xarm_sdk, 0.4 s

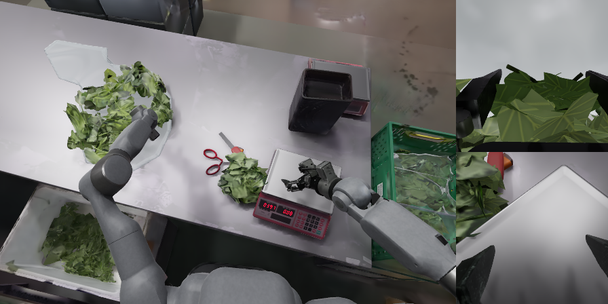R 477 -168 161, 46 41 -79, 67 -75 0, 88. L 692 581 27, 34 51 -79, -83 55 0, 80. Camera 103 37 1076, 43 5 -90, 12 -99 0
right.set_servo_cartesian([476.6, -168.1, 161.0, 179.8, -37.9, 41.8])
right.set_gripper_position(848)
left.set_servo_cartesian([692.4, 580.9, 27.1, 179.6, 37.9, -123.8])
left.set_gripper_position(774)

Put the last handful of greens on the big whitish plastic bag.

right.set_servo_cartesian([477.0, -168.2, 161.0, 179.9, -38.0, 41.6])
right.set_gripper_position(850)
left.set_servo_cartesian([676.3, 560.0, 54.6, 180.1, 38.0, -122.9])
left.set_gripper_position(850)
